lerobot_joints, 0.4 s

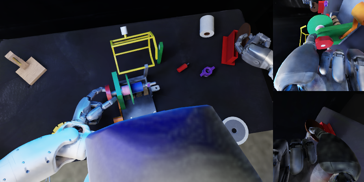R joints 52 -79 14 82 145 -30 -27, 509 -439 158, 96 -18 -23, -21 -97 -9, 0, tips -40 -90 194, -40 -98 195, -26 -75 100, -5 -78 94, 13 -85 83. L joints 57 -71 -11 123 -20 -43 7, 345 113 118, 34 -90 -26, 59 42 -69, 67, tips -52 59 199, -54 142 200, -25 76 99, -4 78 94, 15 84 84. Camera 175 37 814, 25 -3 -97, -13 -99 0
{"right_j1.pos": 52.1, "right_j2.pos": -79.4, "right_j3.pos": 14.0, "right_j4.pos": 82.1, "right_j5.pos": 144.7, "right_j6.pos": -30.3, "right_j7.pos": -27.3, "right_grip.pos": 0, "right_thumb_x.pos": -40.1, "right_thumb_y.pos": -89.6, "right_thumb_z.pos": 194.3, "right_index_x.pos": -39.8, "right_index_y.pos": -97.8, "right_index_z.pos": 194.6, "right_middle_x.pos": -25.7, "right_middle_y.pos": -75.4, "right_middle_z.pos": 100.1, "right_ring_x.pos": -4.7, "right_ring_y.pos": -78.0, "right_ring_z.pos": 93.7, "right_little_x.pos": 13.4, "right_little_y.pos": -84.8, "right_little_z.pos": 83.3, "left_j1.pos": 56.5, "left_j2.pos": -71.0, "left_j3.pos": -11.5, "left_j4.pos": 123.4, "left_j5.pos": -19.6, "left_j6.pos": -43.4, "left_j7.pos": 7.3, "left_grip.pos": 70, "left_thumb_x.pos": -51.8, "left_thumb_y.pos": 59.4, "left_thumb_z.pos": 199.1, "left_index_x.pos": -53.8, "left_index_y.pos": 141.5, "left_index_z.pos": 199.8, "left_middle_x.pos": -24.6, "left_middle_y.pos": 76.4, "left_middle_z.pos": 99.2, "left_ring_x.pos": -4.3, "left_ring_y.pos": 78.5, "left_ring_z.pos": 94.1, "left_little_x.pos": 14.8, "left_little_y.pos": 84.1, "left_little_z.pos": 84.0}

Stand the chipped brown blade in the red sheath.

{"right_j1.pos": 50.2, "right_j2.pos": -75.6, "right_j3.pos": 12.6, "right_j4.pos": 77.9, "right_j5.pos": 142.5, "right_j6.pos": -28.1, "right_j7.pos": -31.2, "right_grip.pos": 0, "right_thumb_x.pos": -40.2, "right_thumb_y.pos": -89.4, "right_thumb_z.pos": 194.4, "right_index_x.pos": -39.7, "right_index_y.pos": -97.4, "right_index_z.pos": 194.4, "right_middle_x.pos": -25.7, "right_middle_y.pos": -75.4, "right_middle_z.pos": 100.1, "right_ring_x.pos": -4.7, "right_ring_y.pos": -78.0, "right_ring_z.pos": 93.7, "right_little_x.pos": 13.4, "right_little_y.pos": -84.8, "right_little_z.pos": 83.3, "left_j1.pos": 56.5, "left_j2.pos": -71.0, "left_j3.pos": -11.5, "left_j4.pos": 123.4, "left_j5.pos": -19.6, "left_j6.pos": -43.5, "left_j7.pos": 7.3, "left_grip.pos": 61, "left_thumb_x.pos": -52.0, "left_thumb_y.pos": 58.7, "left_thumb_z.pos": 199.2, "left_index_x.pos": -54.1, "left_index_y.pos": 142.1, "left_index_z.pos": 199.8, "left_middle_x.pos": -24.6, "left_middle_y.pos": 76.4, "left_middle_z.pos": 99.2, "left_ring_x.pos": -4.3, "left_ring_y.pos": 78.5, "left_ring_z.pos": 94.1, "left_little_x.pos": 14.8, "left_little_y.pos": 84.1, "left_little_z.pos": 83.9}
